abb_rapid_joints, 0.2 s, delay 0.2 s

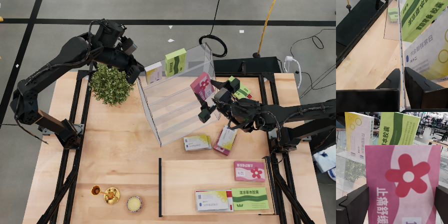R joints 3 71 52 5 49 -1, 117 -94 322, 73 67 -16, 68 -70 20, 62. L joints 41 84 92 -55 19 -1, 195 126 323, 15 -71 -69, -86 -44 27, 3. Camera -291 17 1058, 39 2 -92, 2 -100 -1
T_ROB_R: MoveAbsJ [3.1,70.6,52.4,5.3,48.9,-0.8], vmax, fine, tool0;
T_ROB_R: g_MoveTo 62.1;
T_ROB_L: MoveAbsJ [40.8,84.5,92.1,-55.0,19.4,-1.2], vmax, fine, tool0;
T_ROB_L: g_MoveTo 3.0;

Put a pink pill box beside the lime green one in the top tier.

T_ROB_R: MoveAbsJ [-8.1,82.1,49.1,49.0,51.4,-13.4], vmax, fine, tool0;
T_ROB_R: g_MoveTo 55.5;
T_ROB_L: g_MoveTo 0.0;
